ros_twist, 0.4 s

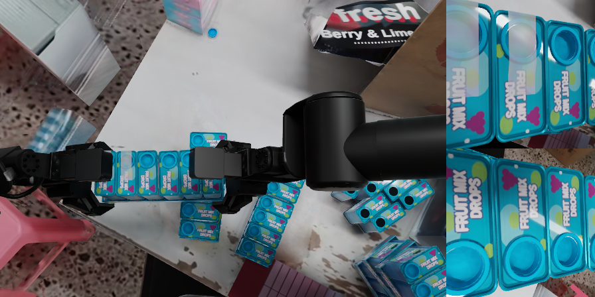R 279 54 250, -7 50 -86, 99 13 0, 88. L 251 251 251, 7 -47 -88, -99 -14 -1, 88. Camera 176 30 1057, 20 2 -98, 12 -99 0

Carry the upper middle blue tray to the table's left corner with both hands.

right_twist: {linear: {x: -0.125, y: 0.197, z: -0.030}, angular: {x: -0.01, y: 0.01, z: -0.45}}
right_gripper: {position: 0.072}
left_twist: {linear: {x: -0.034, y: 0.201, z: -0.032}, angular: {x: 0.01, y: 0.01, z: -0.46}}
left_gripper: {position: 0.072}
